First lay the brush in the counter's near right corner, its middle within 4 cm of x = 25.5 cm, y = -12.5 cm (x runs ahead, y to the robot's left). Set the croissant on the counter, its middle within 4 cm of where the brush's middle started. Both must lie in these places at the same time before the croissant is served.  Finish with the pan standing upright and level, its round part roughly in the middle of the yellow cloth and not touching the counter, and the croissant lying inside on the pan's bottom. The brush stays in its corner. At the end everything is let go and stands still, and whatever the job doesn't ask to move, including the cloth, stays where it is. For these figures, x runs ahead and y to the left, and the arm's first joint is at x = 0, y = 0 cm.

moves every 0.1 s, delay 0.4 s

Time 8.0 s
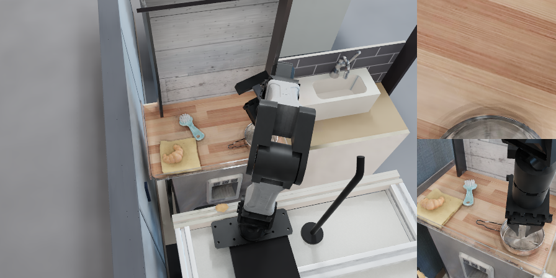C559 R540721386482594530586500551015

R471501497502504500500
R472502497501504501500
R479502498501504501500
R485503499501504501500
R494500500502504501500
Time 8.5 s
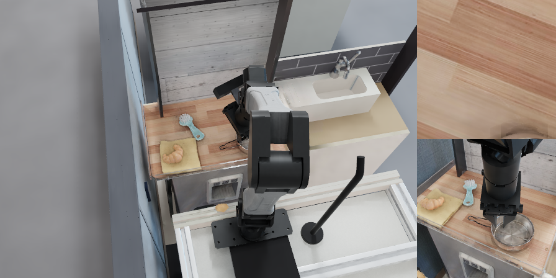C559 R525722384480594529584501555015

R498498501502503500500
R503486502
R505475502
R499461504502499502500
R492450507504497503500
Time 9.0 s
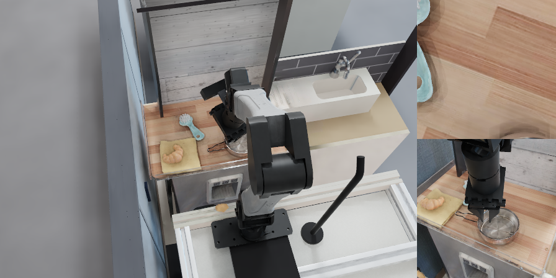C559 R519721383480594530585501553015

R485461506505495504530
R481478501504494504530
R479494496501493504519
R481499496500494504500
R484498499501496505500
